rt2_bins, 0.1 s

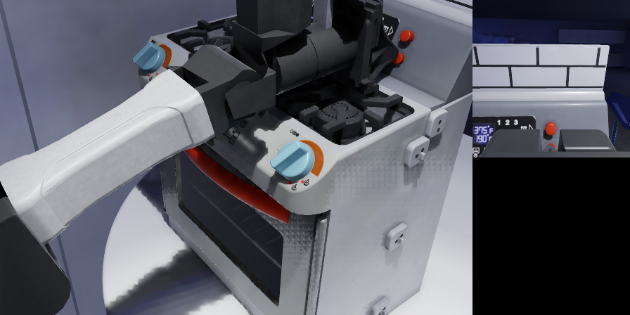R 686 -93 392, 99 -12 4, -12 -99 0, 0. Camera 147 -413 670, 54 60 -58, 74 -67 0

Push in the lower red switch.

0 126 128 131 128 128 127 255
